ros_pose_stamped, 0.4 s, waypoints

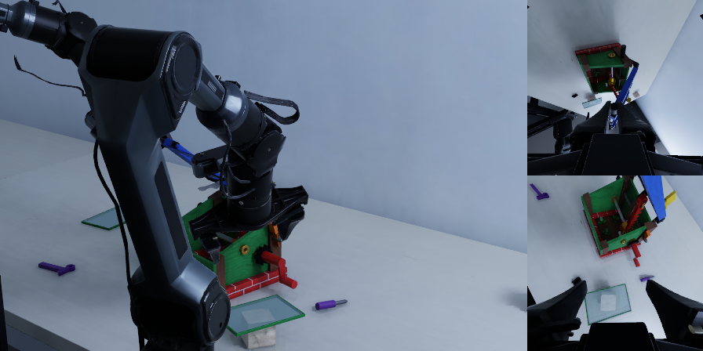R 246 -185 131, 39 36 -85, 85 -49 18, 99. L 324 68 218, 25 -62 -74, 90 -14 42, 12. Camera -577 -894 577, 73 61 -31, 64 -77 0
right_pose: {position: {x: 0.2457, y: -0.1854, z: 0.1307}, orientation: {x: -0.820, y: -0.503, z: -0.268, w: 0.053}}
right_gripper: {position: 0.0991}
left_pose: {position: {x: 0.3238, y: 0.0677, z: 0.2179}, orientation: {x: 0.751, y: 0.556, z: -0.088, w: 0.346}}
left_gripper: {position: 0.0124}

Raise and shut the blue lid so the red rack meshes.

right_pose: {position: {x: 0.2457, y: -0.1855, z: 0.1307}, orientation: {x: -0.819, y: -0.504, z: -0.268, w: 0.052}}
right_gripper: {position: 0.0998}
left_pose: {position: {x: 0.3096, y: 0.0699, z: 0.1968}, orientation: {x: 0.747, y: 0.559, z: -0.087, w: 0.348}}
left_gripper: {position: 0.0000}
